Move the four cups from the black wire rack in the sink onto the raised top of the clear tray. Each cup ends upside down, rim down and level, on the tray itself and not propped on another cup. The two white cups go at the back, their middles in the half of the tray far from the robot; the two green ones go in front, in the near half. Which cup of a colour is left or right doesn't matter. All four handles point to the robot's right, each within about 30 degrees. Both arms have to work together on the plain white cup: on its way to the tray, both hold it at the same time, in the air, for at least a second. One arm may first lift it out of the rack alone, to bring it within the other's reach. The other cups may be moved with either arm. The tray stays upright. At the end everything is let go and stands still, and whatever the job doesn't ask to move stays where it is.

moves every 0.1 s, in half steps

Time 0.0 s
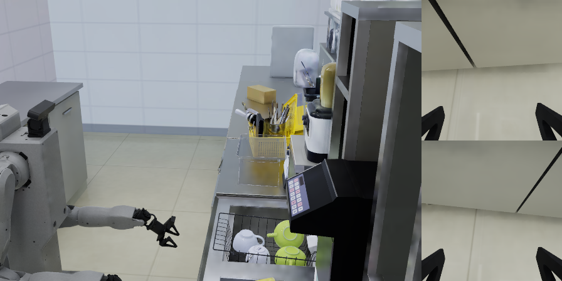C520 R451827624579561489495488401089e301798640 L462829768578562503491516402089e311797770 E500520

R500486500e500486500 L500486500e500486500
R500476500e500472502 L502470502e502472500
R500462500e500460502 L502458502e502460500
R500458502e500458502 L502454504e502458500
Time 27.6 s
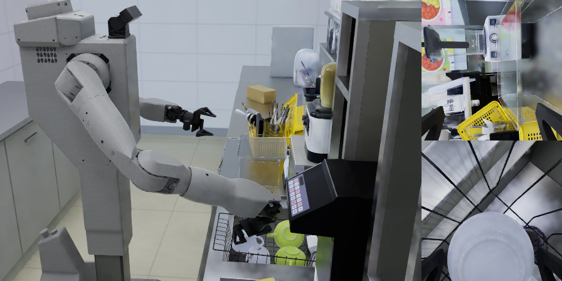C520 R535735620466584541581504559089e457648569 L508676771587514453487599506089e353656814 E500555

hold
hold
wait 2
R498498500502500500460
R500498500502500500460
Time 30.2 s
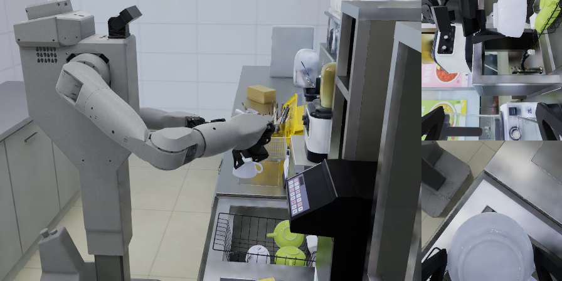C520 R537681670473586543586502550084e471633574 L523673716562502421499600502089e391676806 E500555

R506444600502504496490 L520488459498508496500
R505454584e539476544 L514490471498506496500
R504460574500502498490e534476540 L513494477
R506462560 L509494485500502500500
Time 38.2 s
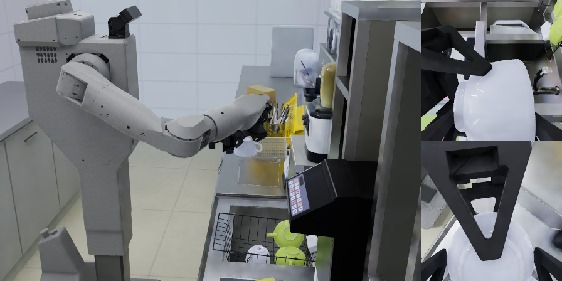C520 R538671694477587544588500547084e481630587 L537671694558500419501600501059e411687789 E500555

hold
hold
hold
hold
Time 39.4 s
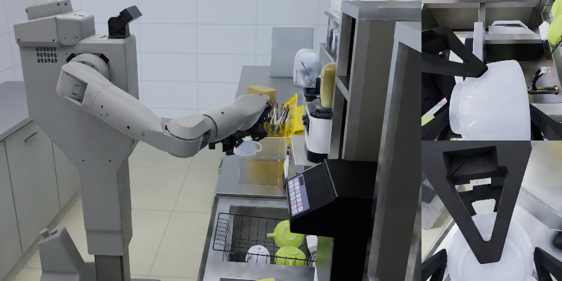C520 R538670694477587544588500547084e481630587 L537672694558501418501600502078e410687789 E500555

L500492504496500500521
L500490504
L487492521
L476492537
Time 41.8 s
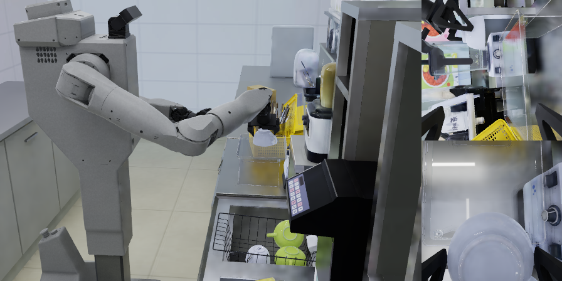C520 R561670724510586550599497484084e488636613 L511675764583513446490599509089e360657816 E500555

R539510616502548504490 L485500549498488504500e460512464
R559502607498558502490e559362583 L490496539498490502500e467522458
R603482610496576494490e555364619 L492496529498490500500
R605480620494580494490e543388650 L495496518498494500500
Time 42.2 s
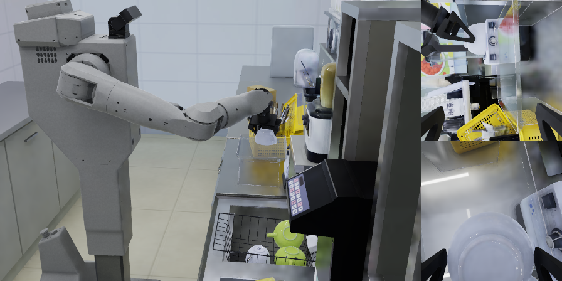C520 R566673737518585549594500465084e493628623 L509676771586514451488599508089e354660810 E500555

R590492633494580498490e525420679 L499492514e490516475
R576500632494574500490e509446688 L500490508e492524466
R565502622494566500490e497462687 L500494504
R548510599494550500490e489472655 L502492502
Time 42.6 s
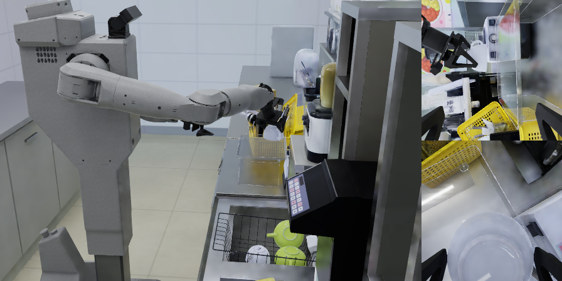C520 R576674751532586540578500438084e495621642 L508676772586514452488599507089e353663806 E500555

R533520576496536498490e486482625 L502492502
R515524553496522498490e487488583 L502490502e498520472
R500518534498506498490 L502492502e498526466
R497506516 L502492504
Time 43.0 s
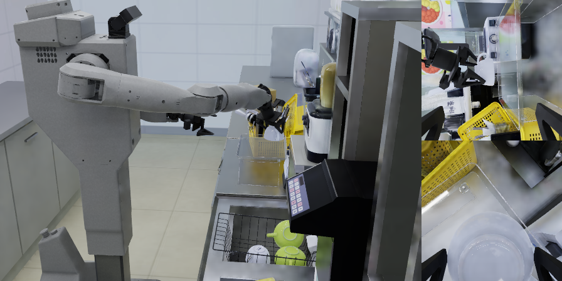C520 R577679761535587535571500429084e493620656 L509676772586514451488599507089e353666803 E500555

R512502497
R512500491
R504498498 Le499510484
Le499510482
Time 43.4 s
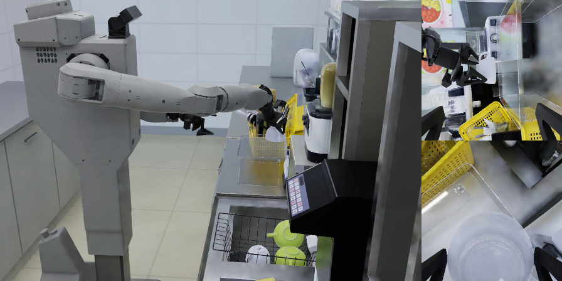C520 R578679760536587535570500429084e493620657 L508675773586514452488599507089e352666802 E500555

hold
R502498500 L502496498
R502498500 L502496498
hold
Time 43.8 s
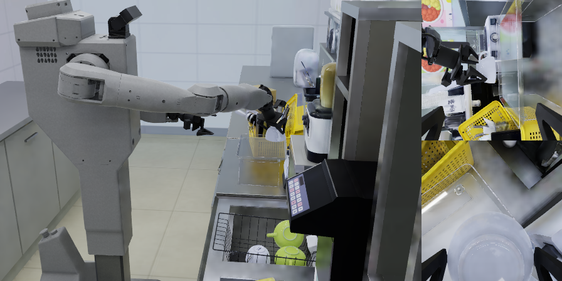C520 R579679760536587534570499429084e493620657 L509675773587514452488599507089e352667801 E500555

hold
R502496500
R502496500
hold
R500496500
R500496500
R500496502
R500496500
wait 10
R494510506500498500490
R488522509500496500490
R486522509
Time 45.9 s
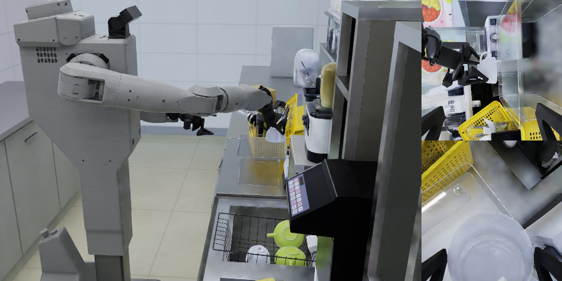C520 R578681761537586535571498429084e493620657 L509675773586514452488599507089e352667801 E500555

R488522509
R490522507
R492522504500498502490
R494514502
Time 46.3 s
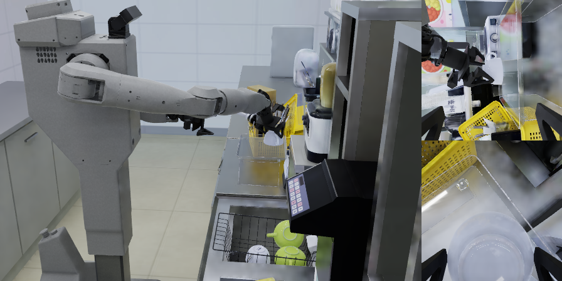C520 R577685762536586535572499430084e492622658 L509675773586514452488599507089e352667801 E500555

R498512502
R498514502
R498518502
R494518504
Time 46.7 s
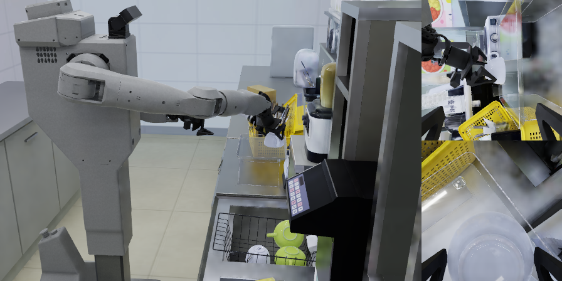C520 R577687761536586535572499430084e492623658 L509675773586514452488599507089e352667801 E500555

R494512504
R494504504
R496500504
R496502502
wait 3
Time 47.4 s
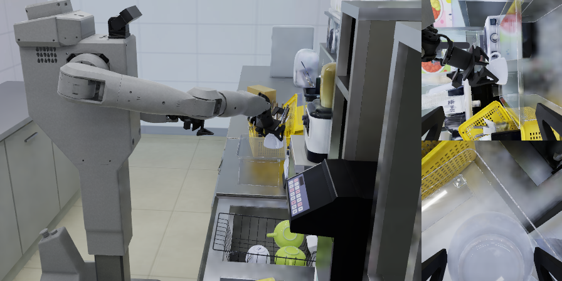C520 R577688762536586535572499430084e492623659 L509675773586514452488599507089e352667801 E500555

R498498500500500500514
R498496500500500500506
R500496500500500500506
R500496498
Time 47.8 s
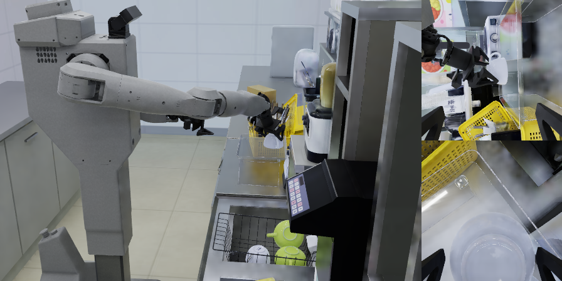C520 R577688762536586536572499430088e492623658 L509675773586514452488599507089e352667801 E500555

R498478494
R493458490
R487438481
R492424468
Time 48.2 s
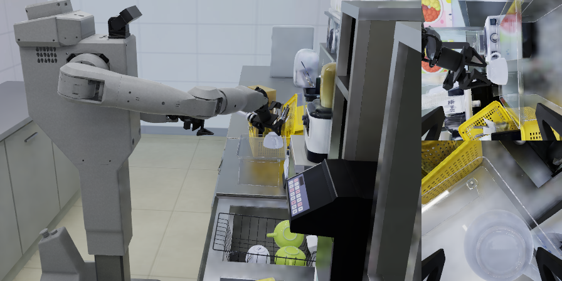C520 R574680762536586536572499431088e493622653 L509675773586514452488599507089e352667801 E500555

R485450421496498500500
R477480381494496500500
R471504339492496502500e514480329
R465516310490496503500e505472309
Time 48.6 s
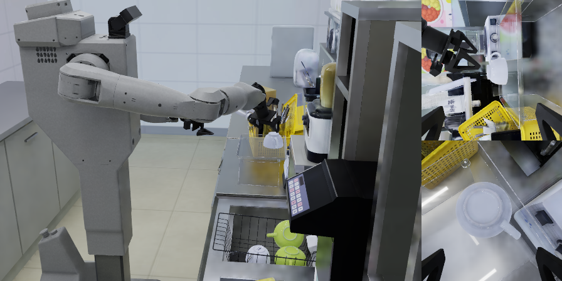C520 R569675747535587535574497433088e496619635 L509675773586514452488599507089e352667801 E500555

R460512294490496503500e494464298
R454500286490494501500e480458291
R449498275490494501500e468456284
R442502259490494501500e451456276
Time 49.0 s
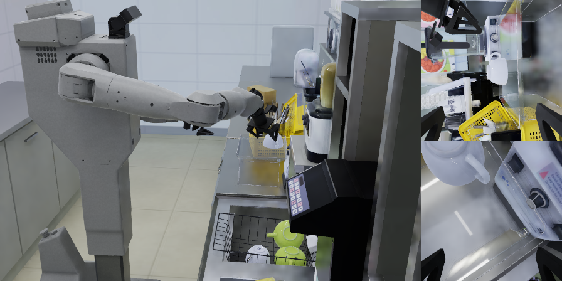C520 R564676725534588533576495436088e495616613 L509675773586514452488599507089e352667801 E500555

R437508243488494503500e435456271
R432510231488492503500e417458268
R430514222488492503500e401460269
R429518212486492503500e385464270
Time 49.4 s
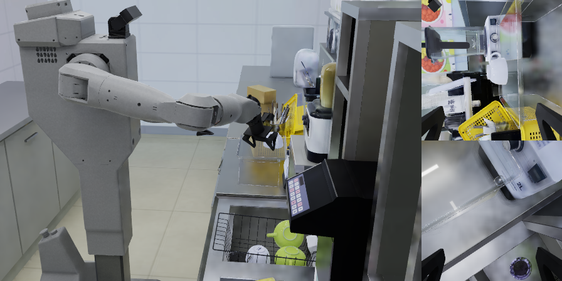C520 R558678701532589531578493438088e488612591 L509675773586514452488599507089e352667801 E500555

R431532203486492503500e371472277
R430544193484492503500e357480284
R432556187484492503500e344488293
R434564183484492503500e334494303
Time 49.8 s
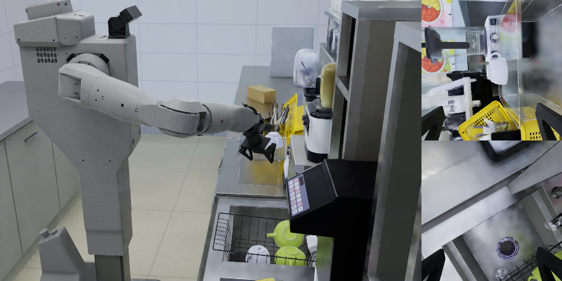C520 R554682674531591528581490442088e477611571 L509675773586514452488599507089e352667801 E500555

R435572179484492503500e327500316
R435578177484492503500e320506330
R433586177484492505500e319510344
R431590177482492505500e318512360
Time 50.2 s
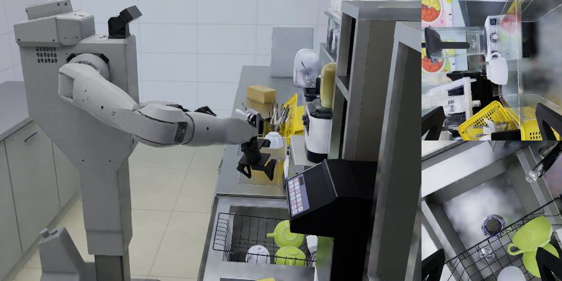C520 R550688645531592525583487446088e462611555 L509675773586514452488599507089e352667801 E500555

R434594191482492505500e329516380
R437596209482492507500e344518401
R446610255484494507500e376530431
R461616302486496507500e410538459
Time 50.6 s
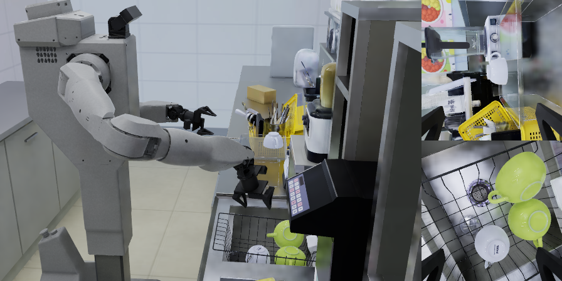C520 R545701610529593520586484451088e445615543 L509675773586514452488599507089e352667801 E500555

R471610371490500507500e449544485
R483594441494498504500
R490570493
R504546508
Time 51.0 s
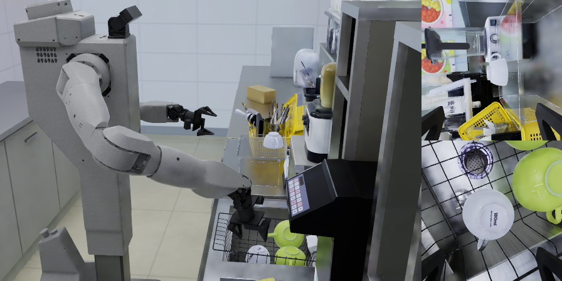C520 R541719596526595517586485452088e439622542 L509675772586514451488599507089e353667801 E500555

R509528509e501536514
R506522506e497536512
R492526500
R484530497498502506500
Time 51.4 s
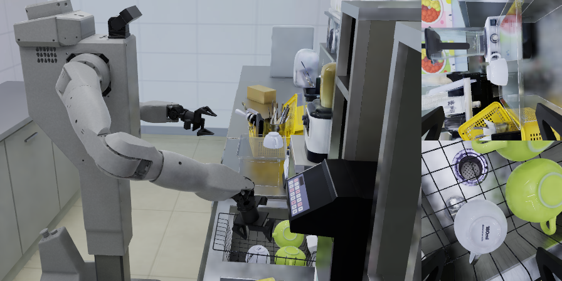C520 R544722597528594517586483452088e439627544 L509675772586514451488599507089e353667801 E500555

R488514499
hold
R504494500
R502496498
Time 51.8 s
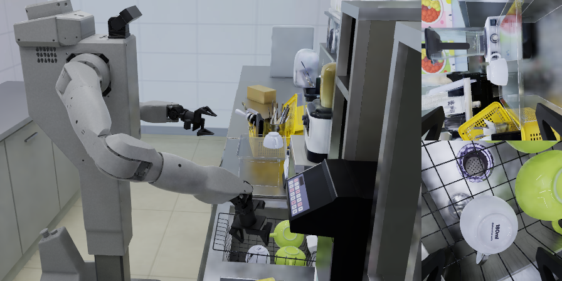C520 R542724597526595517586484452088e439628544 L509675772586514451488599507089e353667801 E500555

R500496500
R500496500
R502496500
R502496498
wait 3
R502516506
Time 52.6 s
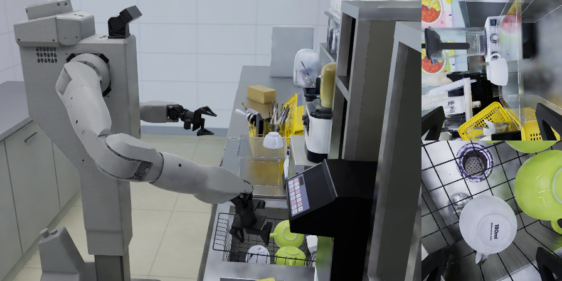C520 R543724597527595517586484452088e440628545 L509675772586514451488599507089e353667801 E500555

R507534514
R505530516
R501528518
R499528510
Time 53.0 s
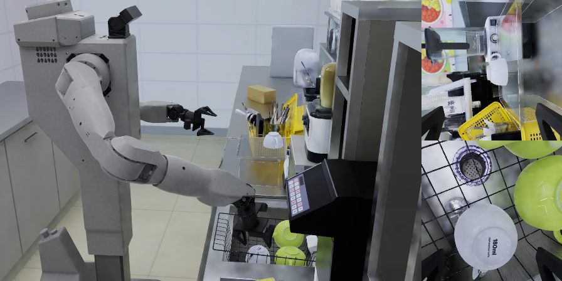C520 R545728599527595516586483452088e442630547 L509675772586514451488599507089e353667801 E500555

R500528504e499524512
R498520506e496520508
R492522506
R494520504
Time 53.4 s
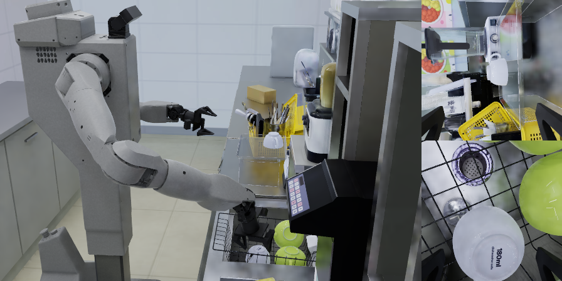C520 R545733599527595516586484451088e442634549 L509675772586514451488599507089e353667801 E500555

R500516504
R500516504
R500516506
R500514504
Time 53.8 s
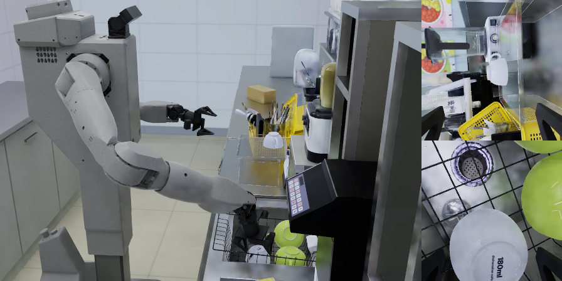C520 R546735600527595517586484451088e443635550 L509675772586514451488599507089e353667801 E500555

R498508504
R496502502
hold
hold
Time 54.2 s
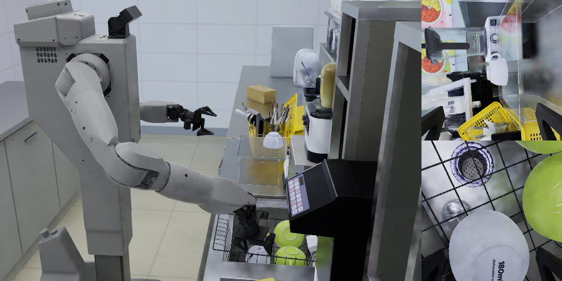C520 R546736600527595517586484451088e443635550 L509675772586514451488599507089e353667801 E500555

R498500500500498500460
R498500500500498500460
R500498500500500500460
R500498500500500500460
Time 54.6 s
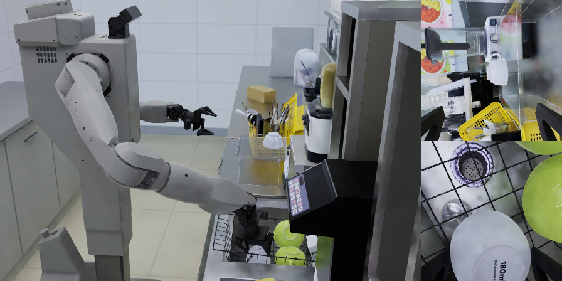C520 R546736600527595517586484452077e443635550 L509675772586514451488599507089e353667801 E500555

R498498500500500500460
R498480502
R498460504
R500436508
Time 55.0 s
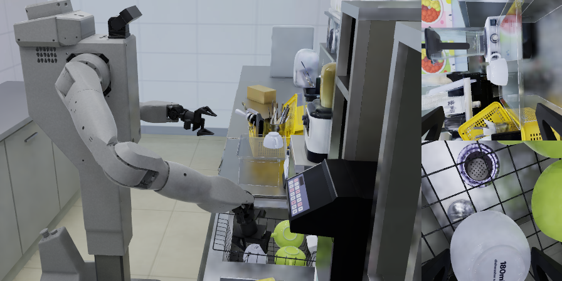C520 R543734602525595517587486453077e443634549 L509675772586514451488599507089e353667801 E500555

R508416502
R514404503
R512404507
R507412544502492498490
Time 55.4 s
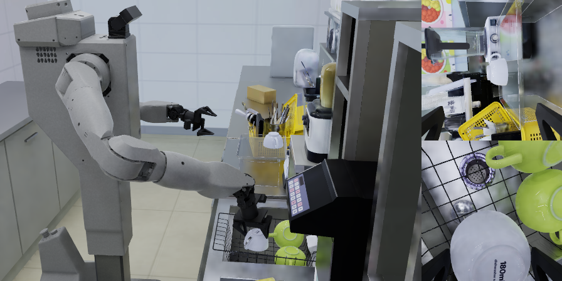C520 R544719604526595517587485453077e442629546 L509675772586514451488599507089e353667801 E500555

R507414576502486498490
R509414614502478496490
R513412639502472494490
R511412650502470494490
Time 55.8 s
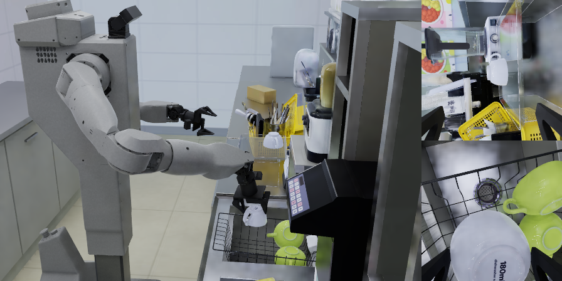C520 R544706624524595521593484466077e448626549 L509675772586514451488599507089e353667801 E500555

R511410648502472496490
R511412642502474496490
R513412639502474494490
R517416643500472494490
